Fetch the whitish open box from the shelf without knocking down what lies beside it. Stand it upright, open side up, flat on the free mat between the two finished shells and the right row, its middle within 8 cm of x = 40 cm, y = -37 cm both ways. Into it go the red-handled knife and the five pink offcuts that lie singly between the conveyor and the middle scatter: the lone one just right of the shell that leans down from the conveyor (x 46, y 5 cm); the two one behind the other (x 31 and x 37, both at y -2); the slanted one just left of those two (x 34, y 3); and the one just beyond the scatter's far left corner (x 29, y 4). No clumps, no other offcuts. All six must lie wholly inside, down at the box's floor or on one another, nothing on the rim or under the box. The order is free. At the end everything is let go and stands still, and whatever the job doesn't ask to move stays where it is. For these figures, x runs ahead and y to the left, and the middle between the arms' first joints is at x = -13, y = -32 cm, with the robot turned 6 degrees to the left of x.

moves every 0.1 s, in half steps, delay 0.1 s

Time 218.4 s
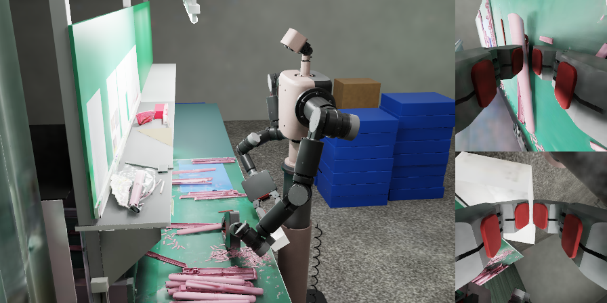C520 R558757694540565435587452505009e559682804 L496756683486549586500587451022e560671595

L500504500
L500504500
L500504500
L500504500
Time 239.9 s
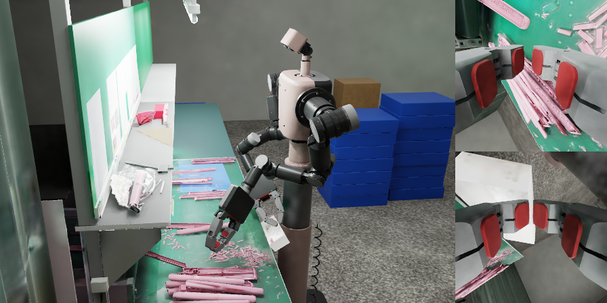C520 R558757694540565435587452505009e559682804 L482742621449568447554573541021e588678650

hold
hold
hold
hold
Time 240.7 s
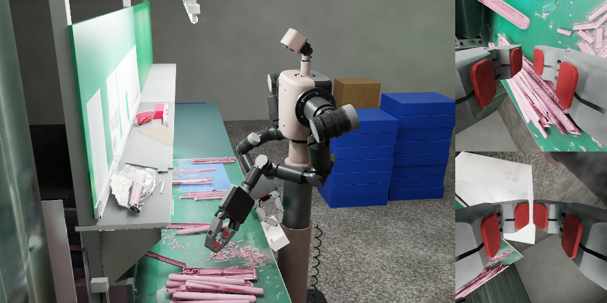C520 R558757694540565435587452505009e559682804 L482742621449568447554573541023e588678650

hold
hold
L498512502
L498524502
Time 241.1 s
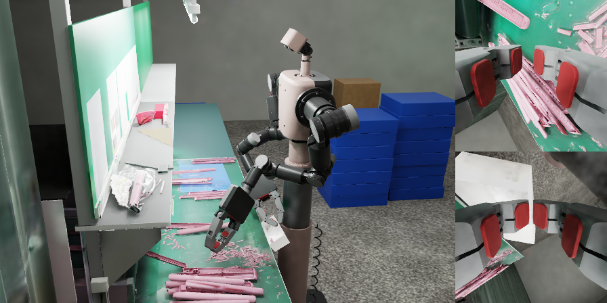C520 R558757694540565435587452505009e559682804 L482743621449568447554573542023e588678649

L498524500e478510474
L498520502e473512469
L494514501
L496514502
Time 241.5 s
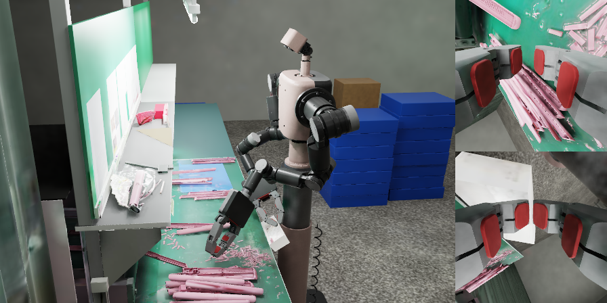C520 R558757694540565435587452505009e559682804 L483748622450568447554573542024e585680645

L498514500e480504482
L498514502e476506476
L494510501
L496510500
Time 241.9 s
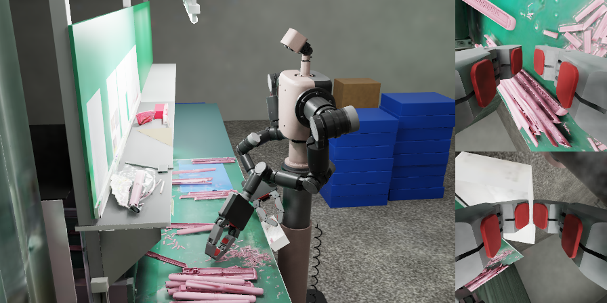C520 R558757694540565435587452505009e559682804 L482751622450568447554573542024e583681642

L500510500
L500508500e481502486
L498508500e479502484
L496504502
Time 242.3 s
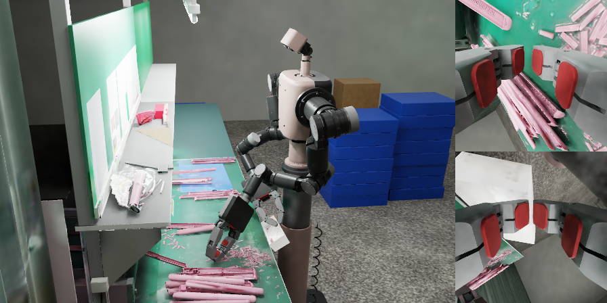C520 R558757694540565435587452505009e559682804 L482754622450568447554573542020e581681640

L498504502
L498506502
L500506500
L500504500e487500493
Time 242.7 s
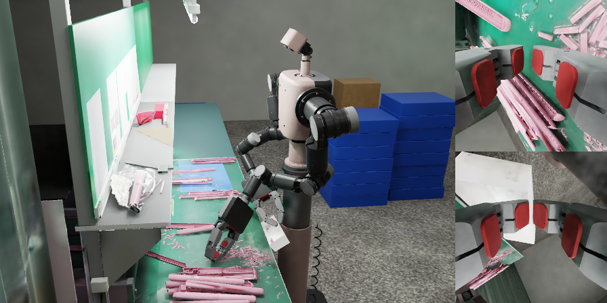C520 R558757694540565435587452505009e559682804 L482754622449568447555573541021e580681639

Le485500492
L496502502
L498504500
L500504500
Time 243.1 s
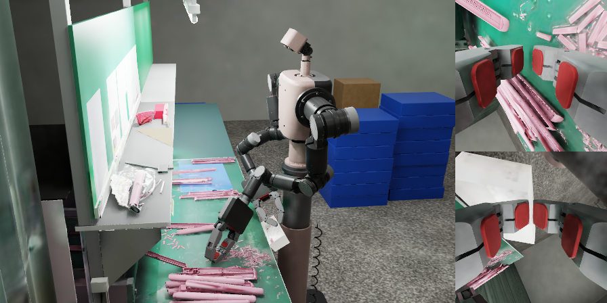C520 R558757694540565435587452505009e559682804 L482755622450568447555573542021e578681638

L500504502
L500504500
L500504500
L500504500
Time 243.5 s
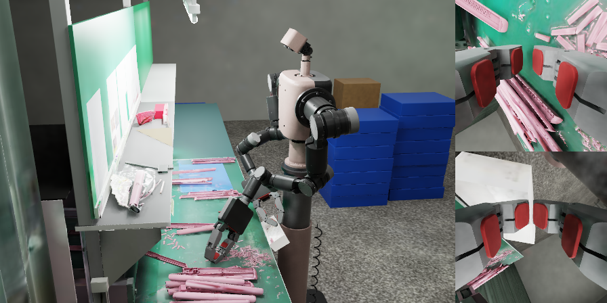C520 R558757694540565435587452505009e559682804 L481756622449568447554573541022e578681638

L498506502
L498506502
hold
hold
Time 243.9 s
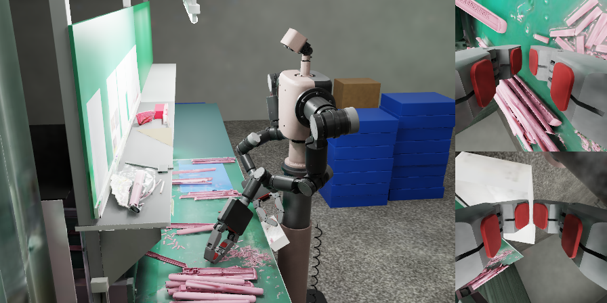C520 R558757694540565435587452505009e559682804 L481757622449568447554573541022e577681638

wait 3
L496502502
L490502503
L487500507
L489500509
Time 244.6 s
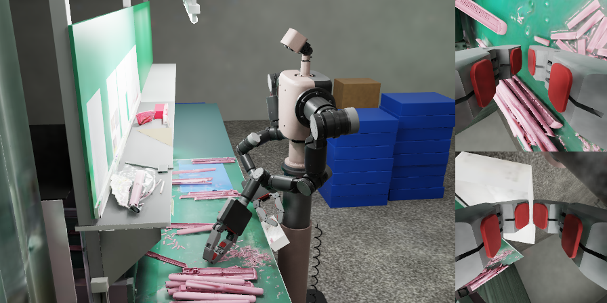C520 R558757694540565435587452505009e559682804 L480757623449568447555573541022e577681638

L491500509
L491500511
L489500511
L489500511e476492504
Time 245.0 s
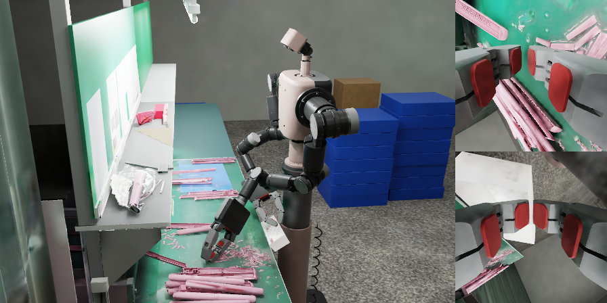C520 R558757694540565435587452505009e559682804 L478757625449568446555573541022e574680640

L491500511e476492502
L489498511
L491500507500504500500
L491500505500508500500
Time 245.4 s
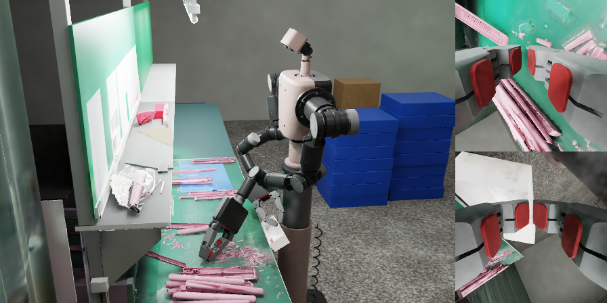C520 R558757694540565435587452505009e559682804 L476757627449568447555573541023e571679640

L494500503500510500500
L496500504500510500500
L496502504500510500500
L496500504500512500500
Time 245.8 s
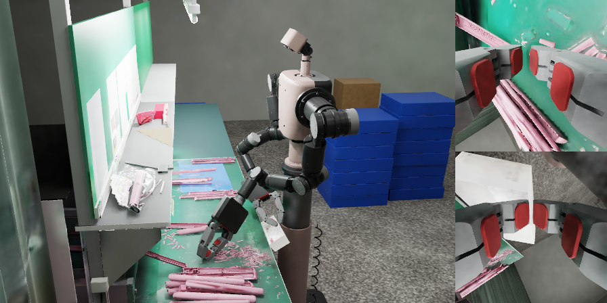C520 R558757694540565435587452505009e559682804 L473757628445568451557573537023e572680637

L496500504500512500500
L496502504500510500500
L496502504500510500500e523506494
L496500504500510500500e525506494
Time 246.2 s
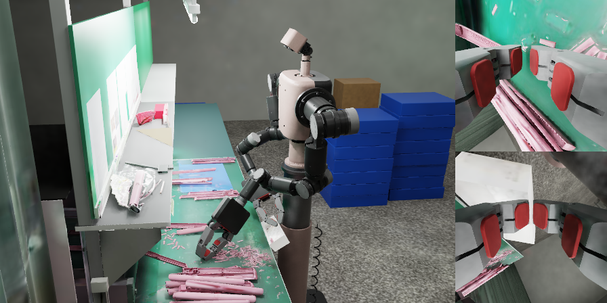C520 R558757694540565435587452505009e559682804 L472757629441567456560573532023e575682633

L498500502500510498500
L496500504500512498500
L498502504500510500500
L498502504500510500500e523504494
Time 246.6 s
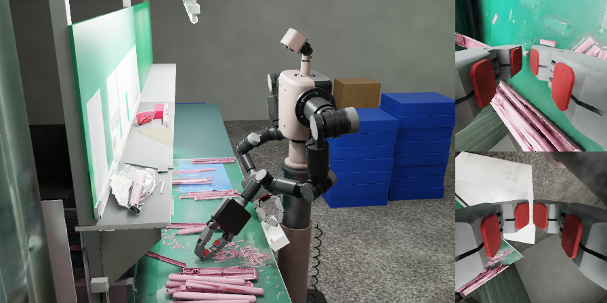C520 R558757694540565435587452505009e559682804 L471757630438568461563573528023e579683630

L495500508498510502500e520502502
L497502508
L495502512500502502500
L493500513500502504500
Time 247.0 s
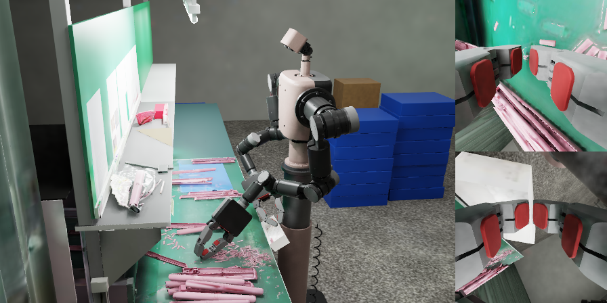C520 R558757694540565435587452505009e559682804 L470757631435567464564574523022e582684629

L495500514
L495500514498502502500
L493500513498502504500e504498518
L493498513498500504500e504498520
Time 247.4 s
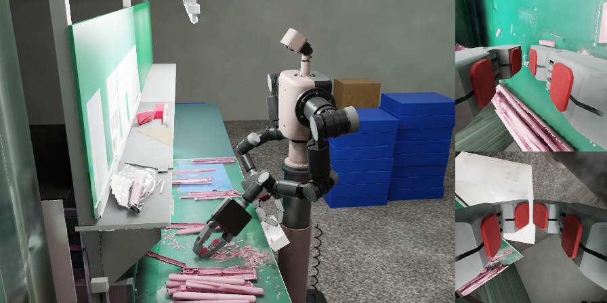C520 R558757694540565435587452505009e559682804 L468757634433565464562576521023e581683631

L497500512498500504500
L495500514497502506500
L495500514497502506500
L495500514498502504500
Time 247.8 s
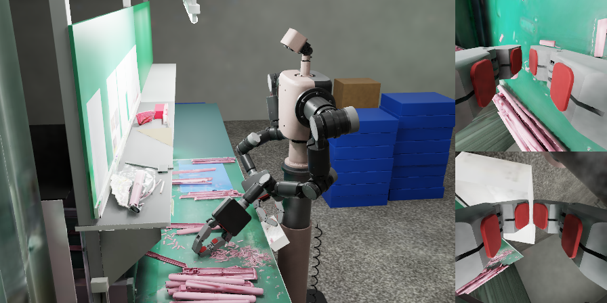C520 R558757694540565435587452505009e559682804 L468757636431562463560578520022e581683633

L493500513498504504500
L493500513499504506500
L493500513497506508500
L491500513495508510500
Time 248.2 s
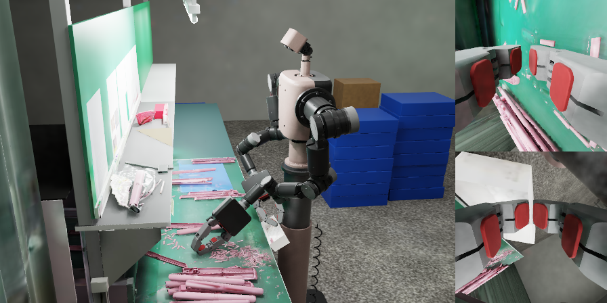C520 R558757694540565435587452505009e559682804 L466757640427558464556581517023e580683633

L493502511497510506500
L497502506498512502500e521506486
L498500504498512502500e525506486
L500502502500510502500
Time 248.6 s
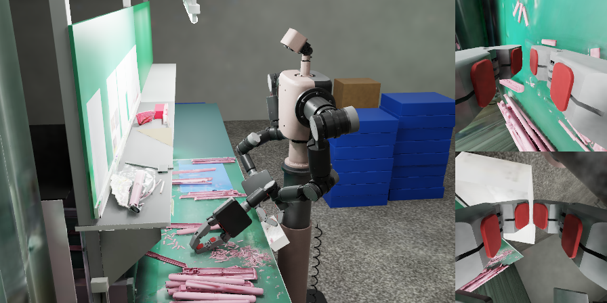C520 R558757694540565435587452505009e559682804 L464756643422554470554584511023e582683631

L498502504500510502500
L496500504498510502500
L496500504500510502500
L497500506500512502500
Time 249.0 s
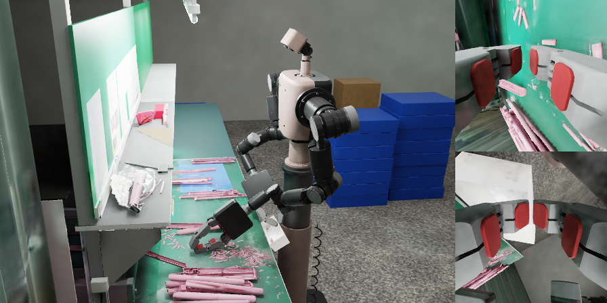C520 R558757694540565435587452505009e559682804 L463756643419553474553584507023e584684626

L497500506498512504500
L497502506500510504500e515500485
L497502506500510502500e517500486
L500502502500510502500
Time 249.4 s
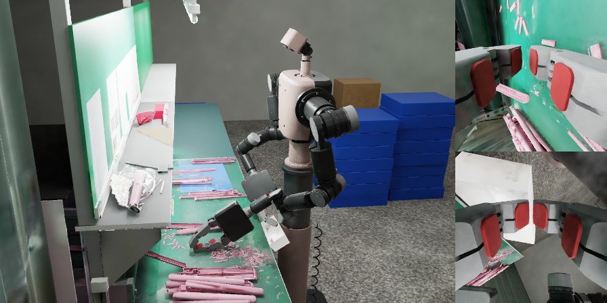C520 R558757694540565435587452505009e559682804 L462756645416551483551586501023e587685621

L498500502500506502500
L498500502498506500500
L498500504498508500500
L500500502500506502500
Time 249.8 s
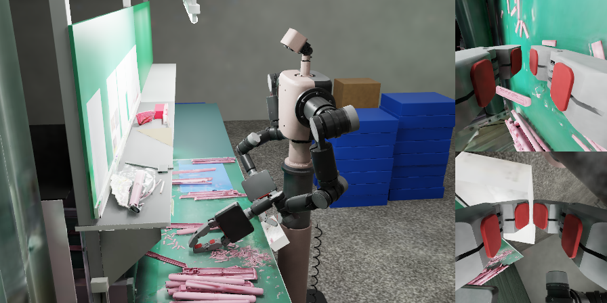C520 R558757694540565435587452505009e559682804 L462756645414550487551586498023e588684617

L500500504500506502500
L500500504500508500500
L498500504500508498500
Le508500499
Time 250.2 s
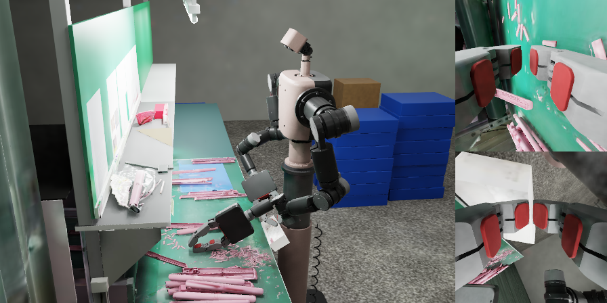C520 R558757694540565435587452505009e559682804 L461756646413549491550587496023e588684614

L500502502500504500500e510500499
L500502502500506500500
L500500504500506498500
hold
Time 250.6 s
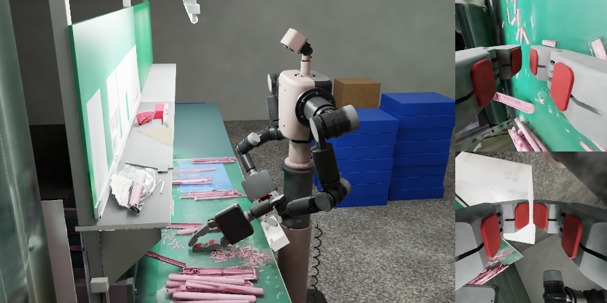C520 R558757694540565435587452505009e559682804 L461756647413550495550586493023e589684611

L500500502500504500500
L500502504500506500500
L498502504500508498500
hold
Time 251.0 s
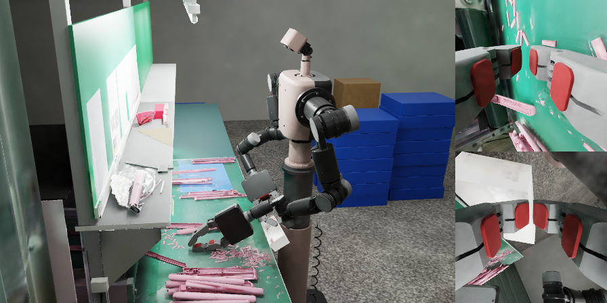C520 R558757694540565435587452505009e559682804 L461756648414551499550586492022e589684609

hold
hold
hold
hold
L501500506500510500500
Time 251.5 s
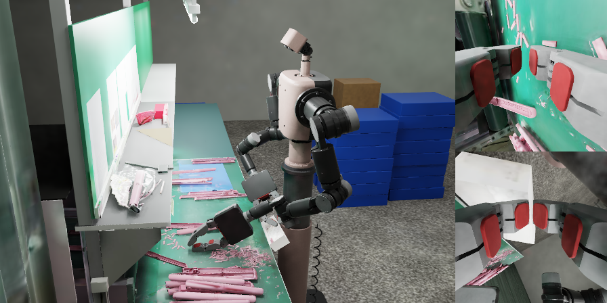C520 R558757694540565435587452505009e559682804 L461757648414551500551586491023e589683608

L499500512500518500500
L499502508498518498500
L499502508498514498500
L499500508500510498500
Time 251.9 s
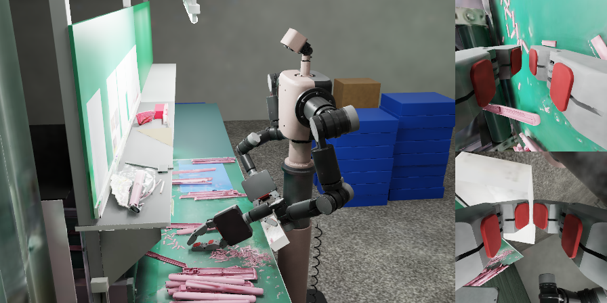C520 R558757694540565435587452505009e559682804 L460757650415552509550585486023e588682601

L501500506500508498500
L501500506500508498500
L501502506498508496500
L500500504498506496500
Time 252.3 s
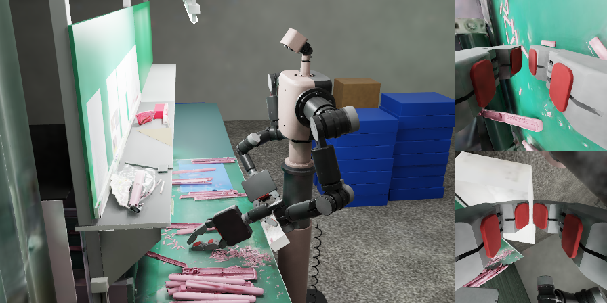C520 R558757694540565435587452505009e559682804 L461757651416553515550585482022e587680597

L499500506500506498500
L501500510500510498500
L503502510498514496500
L503502510498514498500
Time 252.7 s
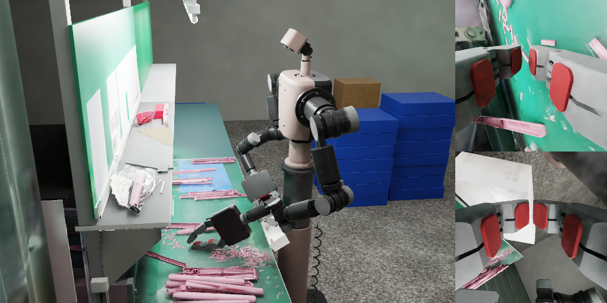C520 R558757694540565435587452505009e559682804 L461757653419555520551583477022e585679593

L503500512500514500500e501492486
L503500510500514500500
L503500508500514500500
L503500508500514500500
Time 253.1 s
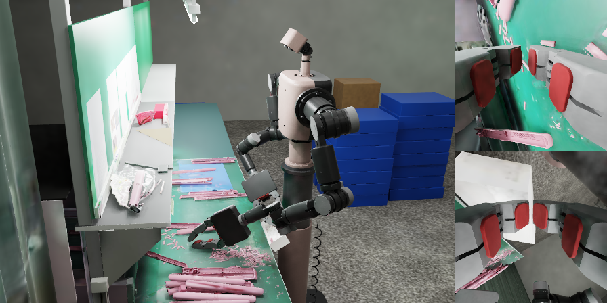C520 R558757694540565435587452505009e559682804 L461757656422556528549583472022e584677590

L501502506500514500500
L501502508500514500500
L499500506500514502500
L503500508500514502500
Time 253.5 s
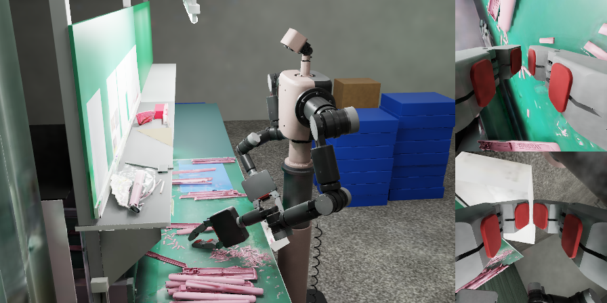C520 R558757694540565435587452505009e559682804 L462757658426556538545583466022e585676589

L500498502502510502500e529520551
L503500508504512500500e511512535
L503502506502512502500
L503500508502510502500
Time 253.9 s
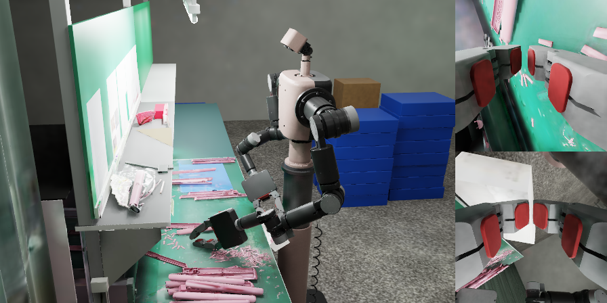C520 R558757694540565435587452505009e559682804 L463757660430554547539583462022e590680598

L503500506502508500500
L502500504
L502500504502506502500
L505500507502508502500
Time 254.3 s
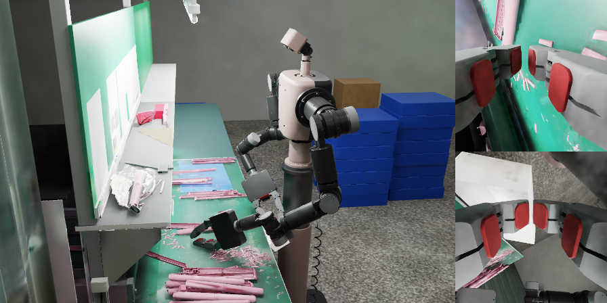C520 R558757694540565435587452505009e559682804 L464757662433553551536584460022e589680600

L502500502
L503502506500506500500
L505502507502508500500
L504500502
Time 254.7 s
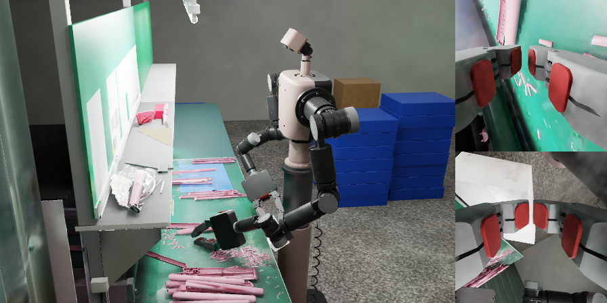C520 R558757694540565435587452505009e559682804 L465757664435552555533585459022e588680601

L502500502500502500500
L502502504500504500500
L502500504500506502500
L502500502
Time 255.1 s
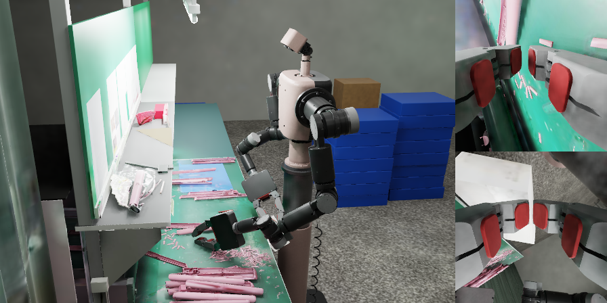C520 R558757694540565435587452505009e559682804 L465757665436552557532585459022e586680601

L504500502502504500500
L504500504
L502500502500504500500
L504502504
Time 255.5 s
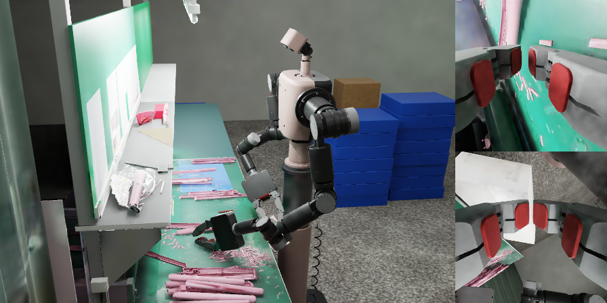C520 R558757694540565435587452505009e559682804 L466757665438551560530586459023e585680600

L502500504500504500500
L502500502502504500500
L502500502502504500500
hold
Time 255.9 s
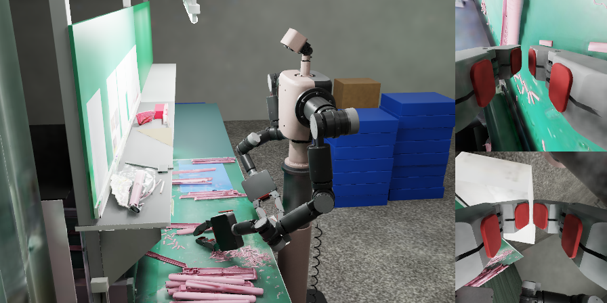C520 R558757694540565435587452505009e559682804 L467757666440550562529586458022e584680600

hold
hold
hold
L504500504500510502500
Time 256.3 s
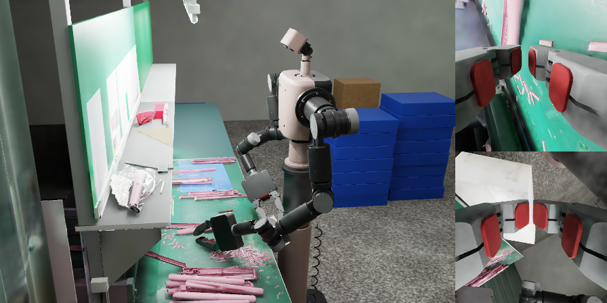C520 R558757694540565435587452505009e559682804 L467757666440550563528586458023e582679600

L507500511500520502500
L505500509500518500500
L505500507500514500500
L505500507500512500500
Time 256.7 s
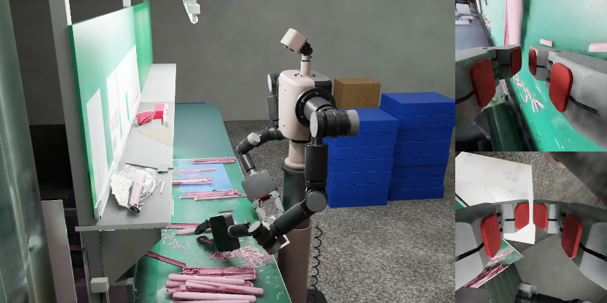C520 R558757694540565435587452505009e559682804 L468757669448549570522587455023e575678598

L505500507502510500500
L509500509502512500500
L511500509500512500500
L511498509500512500500
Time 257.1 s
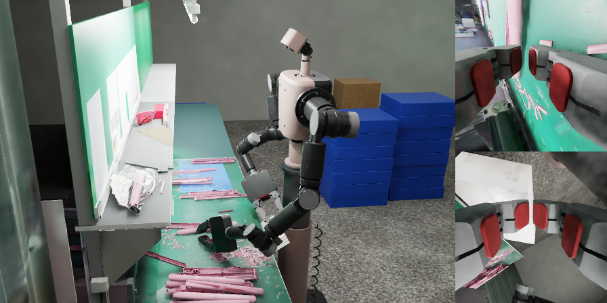C520 R558757694540565435587452505009e559682804 L470757670454548574518587454023e569675597

L515500513500512500500
L517500512500512500500
L521500512500514500500
L521498512500514500500
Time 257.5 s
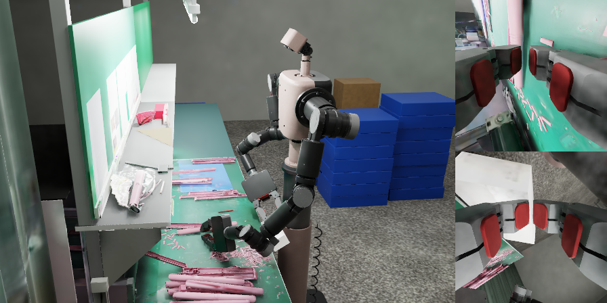C520 R558757694540565435587452505009e559682804 L474757673462548579513587453022e564673597

L521500512500512500500
L519502510500508500500
L519502508500506500500
L525502508500508500500
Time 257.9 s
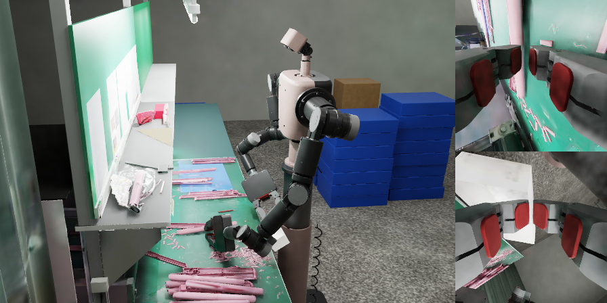C520 R558757694540565435587452505009e559682804 L478757675468548581509587452023e560671597

L527500511500510500500
L515500508500506500500
L516502506498504500500
L524502506498506500500
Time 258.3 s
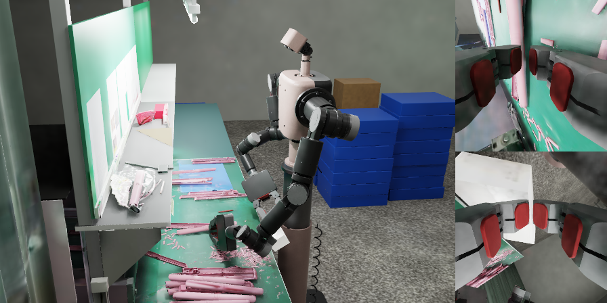C520 R558757694540565435587452505009e559682804 L483756678472548583506587452023e559671596

L527502507500508500500
L518502506
L518500506500504500500
L525500506500506500500
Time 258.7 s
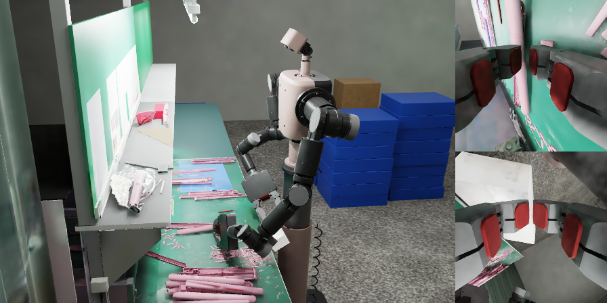C520 R558757694540565435587452505009e559682804 L487756679476548584503587451023e561671596

L528502505
L518502504500502498500
L518502504500504500500e504500496
L524500506
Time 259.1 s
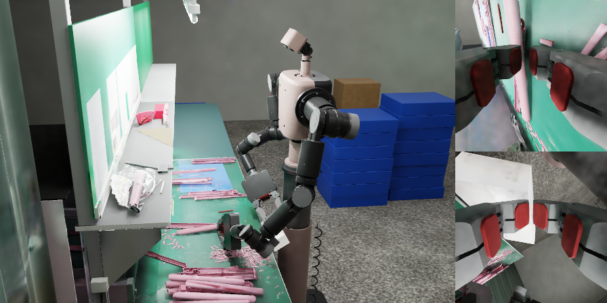C520 R558757694540565435587452505009e559682804 L492756680479548585502587451023e564672595

L529502507500504498500
L518502504e504500498
L516502502500504500500
L526502504
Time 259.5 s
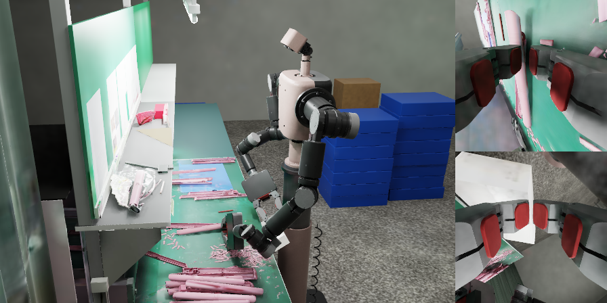C520 R558757694540565435587452505009e559682804 L496756681481548586501587451022e566673594

L527502507500504500500
L518502504
L518502502500504500500
L526502504500506500500
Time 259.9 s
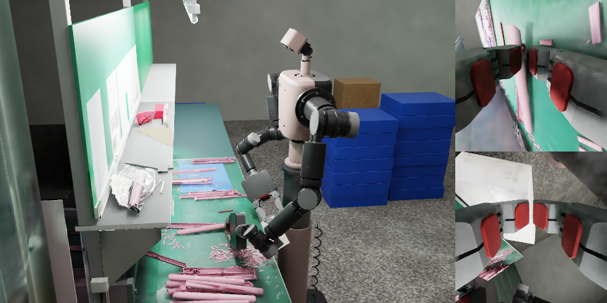C520 R558757694540565435587452505009e559682804 L500757682482548586500587451022e568673593

L528502505498506498500
L518502502
L520502502500504500500
L526502504500508500500
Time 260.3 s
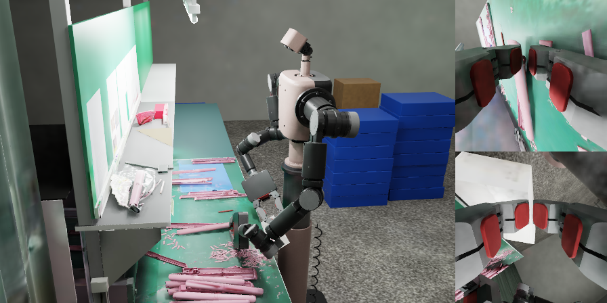C520 R558757694540565435587452505009e559682804 L505757683486549586498587451023e570674592

L528502505500508500500
L518500502
L520502502500504500500
L526502503500508500500
